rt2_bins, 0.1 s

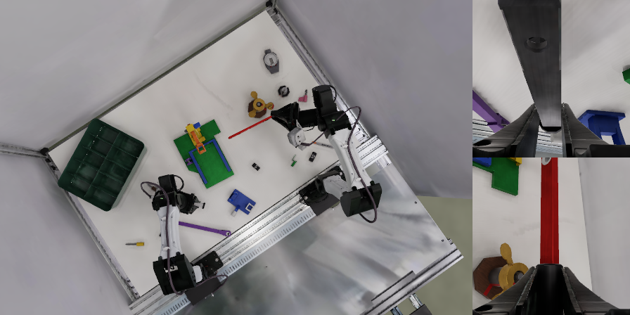R 323 -259 247, 46 81 -36, 70 -8 71, 20. L 232 161 51, -11 -14 -98, 62 -78 4, 16. Camera 205 -15 1425, 6 -4 -100, -56 -83 0

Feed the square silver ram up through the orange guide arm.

0 128 128 128 128 128 128 255 128 126 130 133 120 119 255
